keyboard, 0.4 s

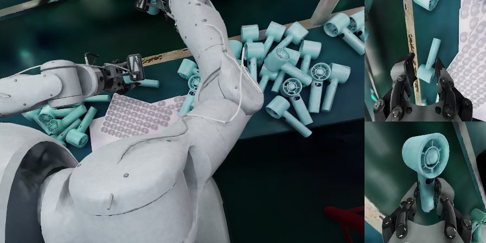R -180 716 573, -43 73 53, 36 -40 84, 30. L -279 681 309, 40 82 41, 10 40 -91, 37. Camera 800, -18 96 22, 98 18 0

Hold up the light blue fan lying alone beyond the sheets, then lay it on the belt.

R> f19 w2 i7 q8 l9 x19 L> a2 f23 w1 k4 e6 j7
